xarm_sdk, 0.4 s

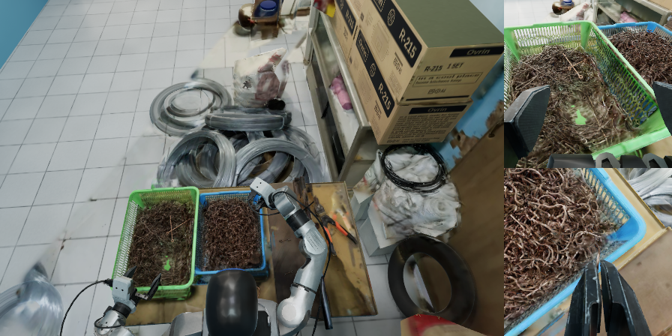R 401 -80 112, 35 45 -82, 79 -62 0, 2. L 163 286 151, 89 -36 -28, -35 -93 6, 82. Camera -99 -47 1057, 57 -1 -82, -6 -100 -3
right.set_servo_cartesian([400.7, -79.8, 111.9, -180.0, -34.5, 51.7])
right.set_gripper_position(17)
left.set_servo_cartesian([163.4, 286.2, 150.8, 167.1, -73.3, -8.3])
left.set_gripper_position(850)

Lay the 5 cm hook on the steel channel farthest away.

right.set_servo_cartesian([404.2, -120.3, 92.9, -178.8, -34.0, 34.0])
right.set_gripper_position(0)
left.set_servo_cartesian([163.4, 286.1, 150.9, 167.2, -73.3, -8.5])
